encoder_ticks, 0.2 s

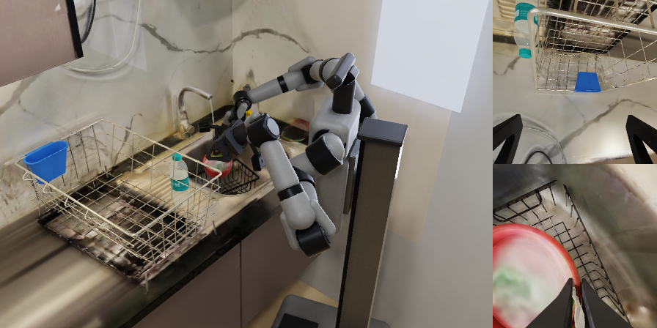R joints -52 50 -63 -90 65 43 -1, 503 -200 2, 37 22 -90, 54 -84 2, 8. L joints 41 76 121 -138 23 -68 -87, 274 252 343, 78 2 -63, -1 100 1, 88. Camera -302 1412 1174, 32 -76 -56, -92 -39 0
1457,2614,1335,1024,2788,2542,2039,8,2513,2913,3426,479,2307,1280,1055,88

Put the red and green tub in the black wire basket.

1517,2571,1343,1084,2770,2492,2051,0,2513,2913,3426,479,2307,1280,1055,88
